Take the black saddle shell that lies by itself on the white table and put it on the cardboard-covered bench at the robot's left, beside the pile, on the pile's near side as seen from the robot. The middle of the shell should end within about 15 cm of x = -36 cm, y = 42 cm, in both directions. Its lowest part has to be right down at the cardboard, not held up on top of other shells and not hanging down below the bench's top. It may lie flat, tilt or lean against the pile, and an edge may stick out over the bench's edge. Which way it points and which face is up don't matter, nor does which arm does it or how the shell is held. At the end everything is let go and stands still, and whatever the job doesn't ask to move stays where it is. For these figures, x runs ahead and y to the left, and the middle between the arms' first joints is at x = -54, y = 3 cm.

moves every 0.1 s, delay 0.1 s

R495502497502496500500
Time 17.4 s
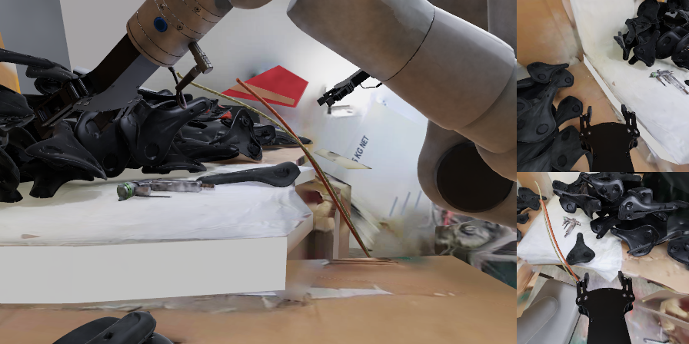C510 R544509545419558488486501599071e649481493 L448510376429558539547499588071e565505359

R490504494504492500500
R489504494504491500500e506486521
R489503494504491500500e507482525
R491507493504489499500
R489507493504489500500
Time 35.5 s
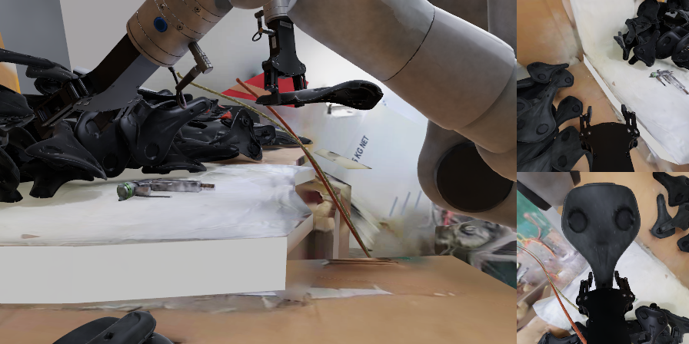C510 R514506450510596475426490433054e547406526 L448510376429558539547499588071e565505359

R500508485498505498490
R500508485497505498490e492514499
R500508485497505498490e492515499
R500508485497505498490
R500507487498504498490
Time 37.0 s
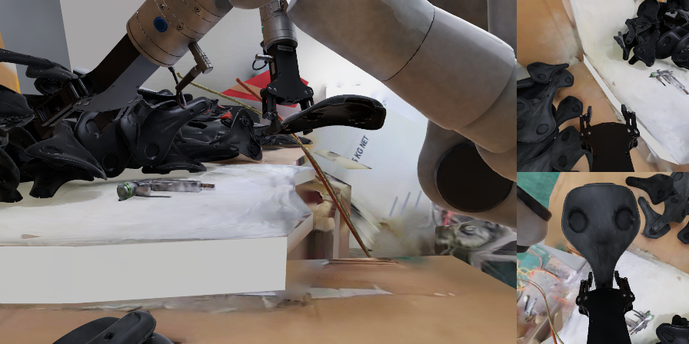C510 R514517433511592463411493454054e538419522 L448510376429558539547499588071e565505359

R503508485498504498490
R503508485498504498490
R504507484498504498490
R503507485498504498490
R503507485498504498490
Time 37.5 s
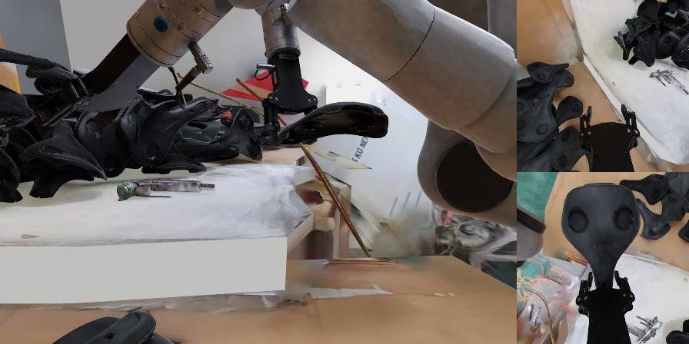C510 R515520427512591460408495461054e536424519 L448510376429558539547499588071e565505359

R503507486498504498490e496516497
R504507486498503498490e496517497
R504507485498504498490
R505508485498504498490
R505507484498503498490
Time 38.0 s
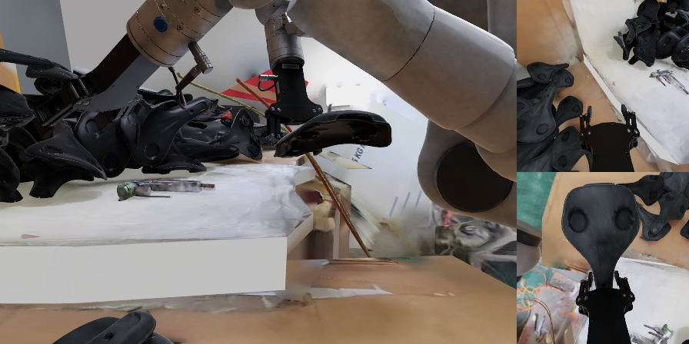C510 R517524420511589456405497469054e534431517 L448510376429558539547499588071e565505359

R505507485498504498490
R504507485498504498490
R505508485498504498490
R504507485498503498490
R505507486499503498490
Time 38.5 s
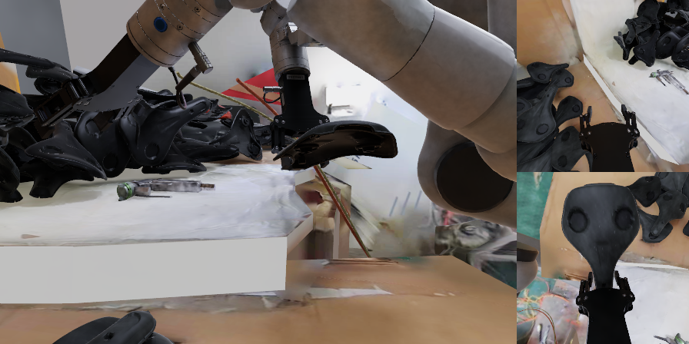C510 R519528414511588453403500476054e532437515 L448510376429558539547499588071e565505359

R504508486499504498490
R505508485498504498490e499519495
R504508485498504498490
R505508485498504498490
R505508485499503498490
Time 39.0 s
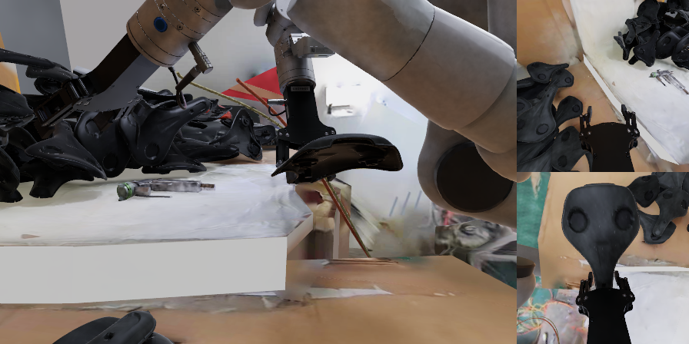C510 R520532408510587451402502482054e531443513 L448510376429558539547499588071e565505359

R505508485499503498490
R504507485498504498490
R504508486498504499490
R503509487499504499490
R504509487499504498490
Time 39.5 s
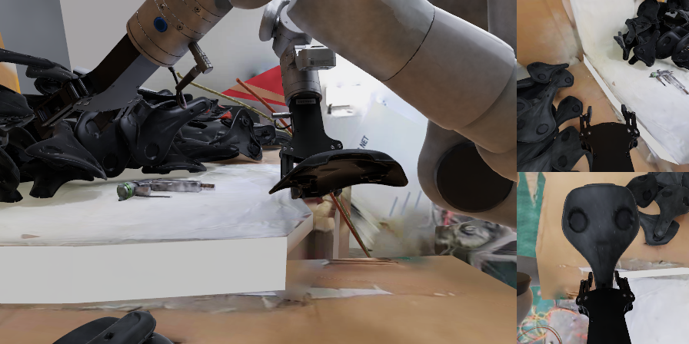C510 R521536403509586449401504489054e531449509 L448510376429558539547499588071e565505359

R503509486499504498490
R503510486499504499490
R503510486499503499490e504520492
R504509486499503498490e504521492
R504509486499504498490
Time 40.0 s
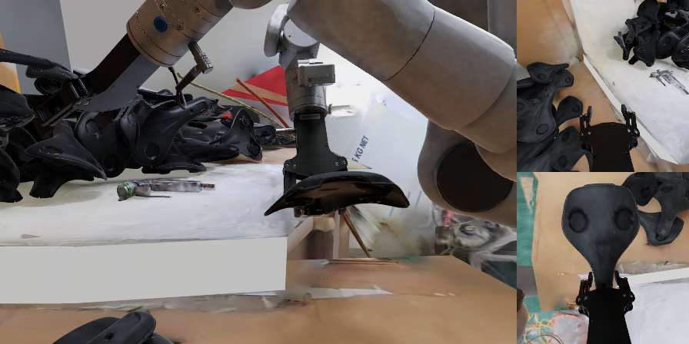C510 R522541397507585448400506496054e532457506 L448510376429558539547499588071e565505359

R503509487499504499490
R503510488500504500490
R502511488500504500490
R503511487500503499490
R502510488500503499490
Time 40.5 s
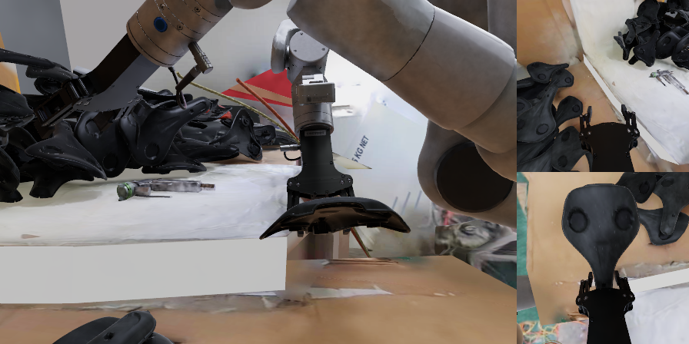C510 R522547393504585448400506503054e533464502 L448510376429558539547499588071e565505359

R502510488501504500490
R502511488501504500490e508520490
R503510487500503499490e509520490
R504510488500503499490
R502511489501503500490
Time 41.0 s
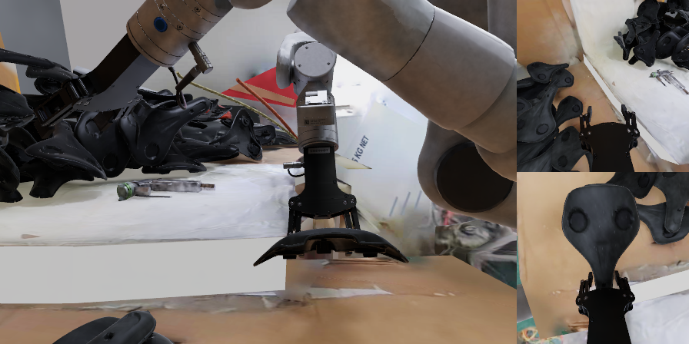C510 R522553388501586449401507509054e536471497 L448510376429558539547499588071e565505359

R501512489501503501490
R501512489502503501490
R502511490502503500490
R502510490501503500490e509515489
R502509492501503500490e509514491
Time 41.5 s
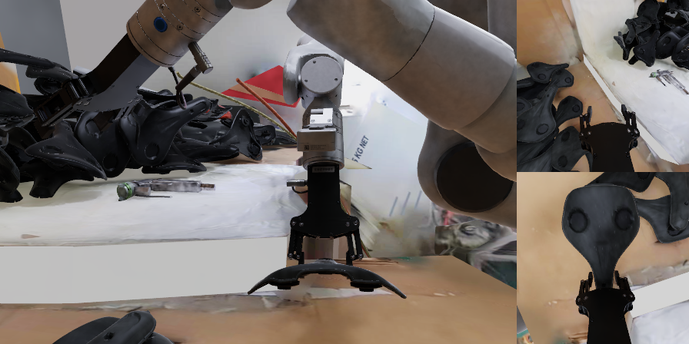C510 R522559385497588453401505515054e538476491 L448510376429558539547499588071e565505359

R503508492501503500490
R502507493
R501506493501501500490
R500507495502502501490
R502506495
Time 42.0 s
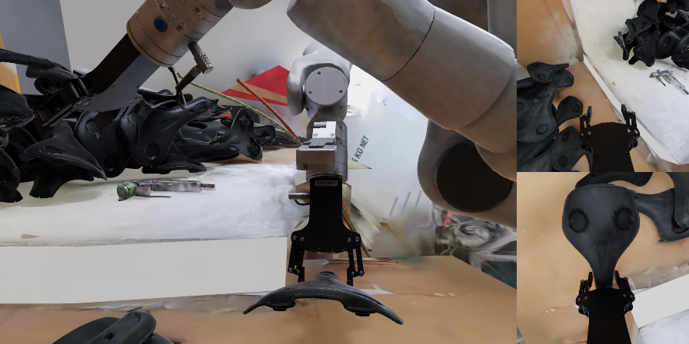C510 R521564383494589455402503519054e540480487 L448510376429558539547499588071e565505359

R503506495501501500490
R501505495
R501504495501501500490
R501502496
R502502497
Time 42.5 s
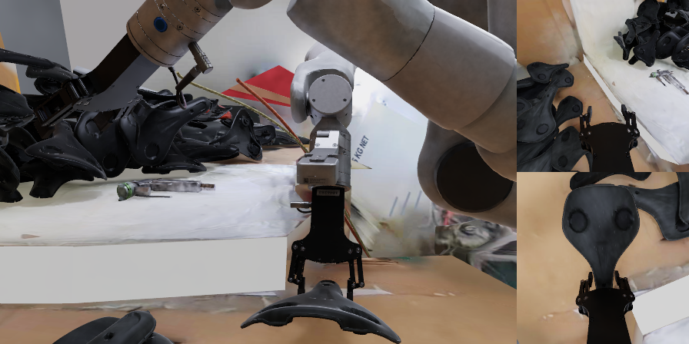C510 R522566382493590458402502521054e541482484 L448510376429558539547499588071e565505359

R501503497501501500490
R501504497e506506495
R502503496
R502503495500501500490
R501503496
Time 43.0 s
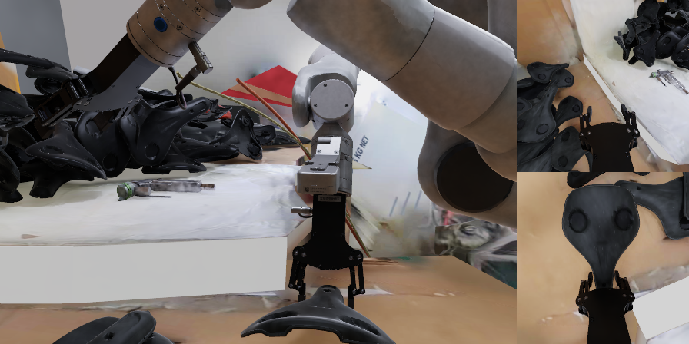C510 R522569381492591459403502522054e543483483 L448510376429558539547499588071e565505359

R501502496501501501490
R500502497
R501503496
R501503496501501500490
R501502497
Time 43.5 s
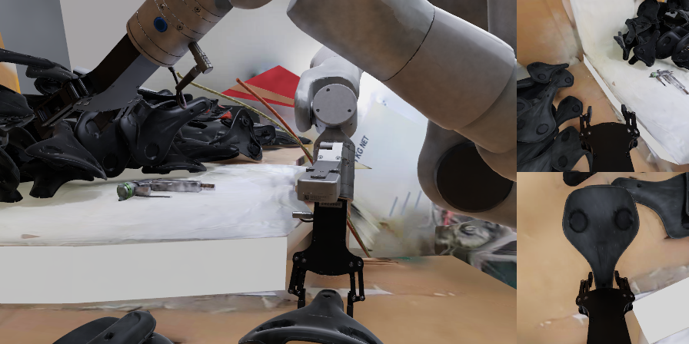C510 R521570381491592461403501524054e543484481 L448510376429558539547499588071e565505359

R502500497
R501499497
R501499497
R501499497
hold
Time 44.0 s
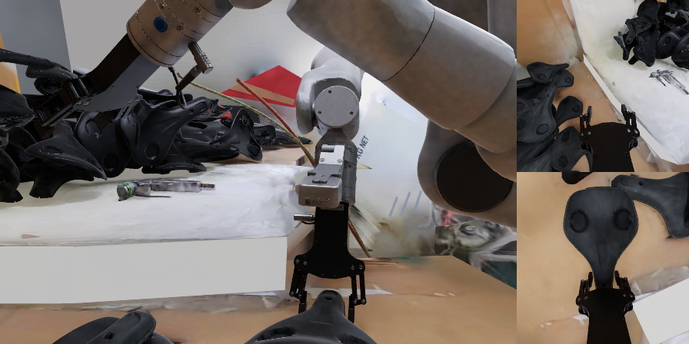C510 R522571380491592462403500524054e544485480 L448510376429558539547499588071e565505359

hold
hold
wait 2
R500500500500500500517
R500500500500500500517
R500500500500500500515
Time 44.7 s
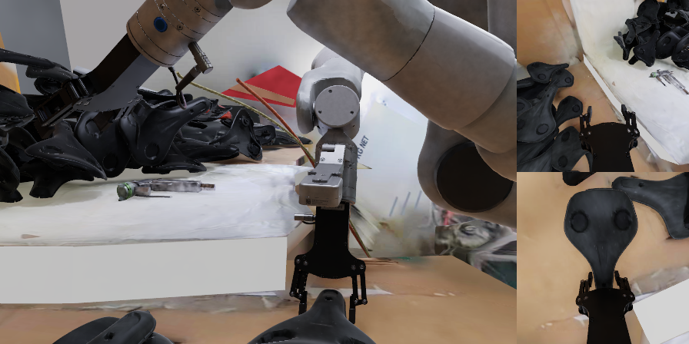C510 R522571380491592461403501524060e544485480 L448510376429558539547499588071e565505359

R500500501500500500505
hold
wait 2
R501488506
R502475511
R501462517
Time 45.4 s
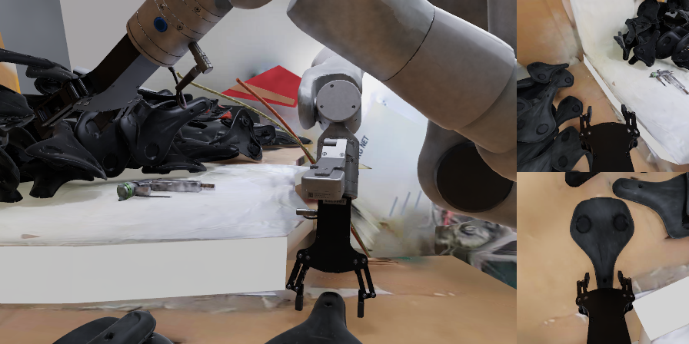C510 R523566382491592461403501524069e544484483 L448510376429558539547499588071e565505359

R502455520
R500471513
R499491504
hold
hold
